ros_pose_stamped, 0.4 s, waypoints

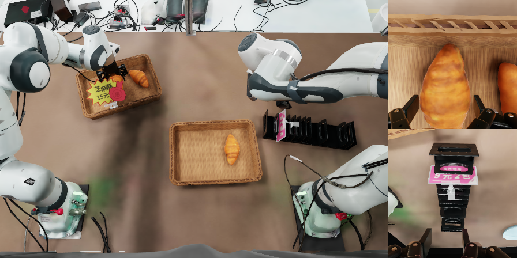R 332 -391 259, -9 -61 -79, 99 -13 -2, 45. L 603 395 25, 0 0 -100, 36 -93 0, 80. Camera -180 -18 1075, 43 0 -90, 0 -100 0
right_pose: {position: {x: 0.3324, y: -0.3905, z: 0.2589}, orientation: {x: 0.708, y: 0.627, z: -0.249, w: 0.208}}
right_gripper: {position: 0.0451}
left_pose: {position: {x: 0.6032, y: 0.3945, z: 0.0248}, orientation: {x: 0.983, y: 0.181, z: 0.001, w: 0.001}}
left_gripper: {position: 0.0799}

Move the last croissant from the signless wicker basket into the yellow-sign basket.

right_pose: {position: {x: 0.3323, y: -0.3905, z: 0.2588}, orientation: {x: 0.708, y: 0.627, z: -0.250, w: 0.208}}
right_gripper: {position: 0.0453}
left_pose: {position: {x: 0.6205, y: 0.4014, z: 0.1802}, orientation: {x: 0.983, y: 0.181, z: 0.001, w: 0.000}}
left_gripper: {position: 0.0882}
